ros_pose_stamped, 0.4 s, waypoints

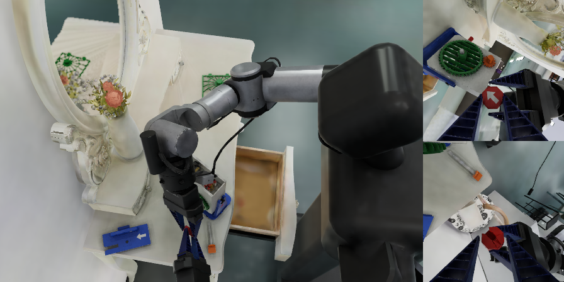R 373 102 215, -23 44 -87, -79 43 43, 45. L 372 109 212, 31 -94 -16, 49 2 87, 32. Camera 280 334 1124, 7 -49 -87, -99 -14 0
right_pose: {position: {x: 0.3726, y: 0.1020, z: 0.2153}, orientation: {x: -0.465, y: 0.846, z: 0.259, w: 0.004}}
right_gripper: {position: 0.0445}
left_pose: {position: {x: 0.3717, y: 0.1093, z: 0.2122}, orientation: {x: 0.698, y: 0.301, z: -0.057, w: 0.647}}
left_gripper: {position: 0.0319}

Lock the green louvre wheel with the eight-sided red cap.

right_pose: {position: {x: 0.3790, y: 0.0880, z: 0.2360}, orientation: {x: -0.465, y: 0.846, z: 0.260, w: 0.005}}
right_gripper: {position: 0.0448}
left_pose: {position: {x: 0.3719, y: 0.1097, z: 0.2112}, orientation: {x: 0.695, y: 0.300, z: -0.058, w: 0.651}}
left_gripper: {position: 0.0000}
